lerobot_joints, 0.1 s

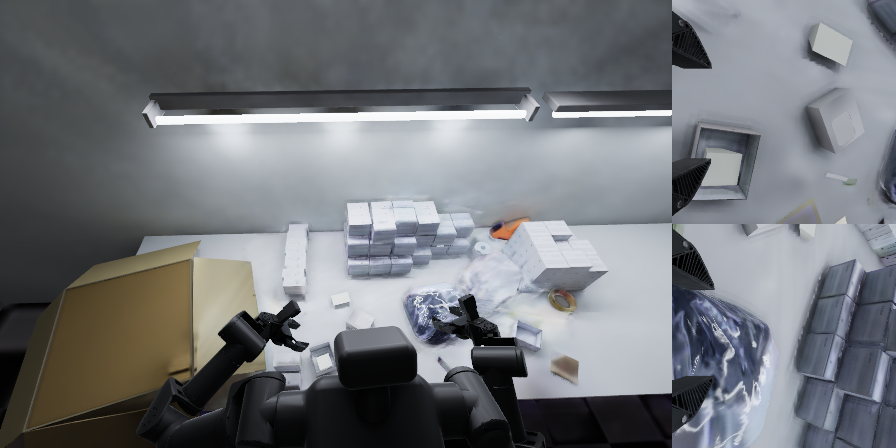R joints 27 -24 -30 -146 -4 70 48, 361 -343 174, 63 29 -72, 42 -91 0, 78. L joints 8 59 -8 -139 23 64 -45, 308 188 121, 14 -53 -83, -89 -44 13, 81. Camera -90 72 1263, 64 -2 -77, -3 -100 0
{"right_j1.pos": 27.3, "right_j2.pos": -24.3, "right_j3.pos": -29.8, "right_j4.pos": -146.4, "right_j5.pos": -3.7, "right_j6.pos": 70.0, "right_j7.pos": 48.0, "right_grip.pos": 72, "left_j1.pos": 8.0, "left_j2.pos": 58.7, "left_j3.pos": -8.0, "left_j4.pos": -139.0, "left_j5.pos": 22.6, "left_j6.pos": 64.1, "left_j7.pos": -45.1, "left_grip.pos": 75}

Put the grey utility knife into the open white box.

{"right_j1.pos": 34.0, "right_j2.pos": -24.7, "right_j3.pos": -31.8, "right_j4.pos": -146.9, "right_j5.pos": -3.0, "right_j6.pos": 66.5, "right_j7.pos": 50.0, "right_grip.pos": 65, "left_j1.pos": 13.1, "left_j2.pos": 58.8, "left_j3.pos": -0.7, "left_j4.pos": -137.9, "left_j5.pos": 22.5, "left_j6.pos": 61.7, "left_j7.pos": -43.6, "left_grip.pos": 87}
